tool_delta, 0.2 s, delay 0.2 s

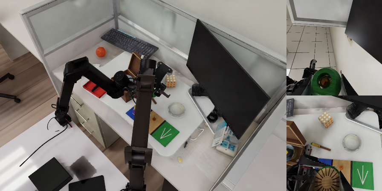R 64 780 650, 30 76 58, 75 18 -63, 33. L 50 831 650, 78 -32 -53, 60 18 78, 41. Camera 1063, 0 79 61, 100 0 0

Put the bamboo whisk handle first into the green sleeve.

R496500503500500500493 L500500500500500500488
